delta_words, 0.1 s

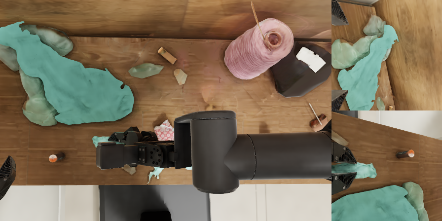R -114 642 -43, -61 79 1, 0 -1 100, 17. L -344 500 -38, 19 58 79, 97 4 -26, 108. Camera 708, 4 100 7, 100 -4 0

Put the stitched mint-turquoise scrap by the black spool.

R left 52 down 4 near 56 tipnear 1 ccw 1 tipleft 2 close 17
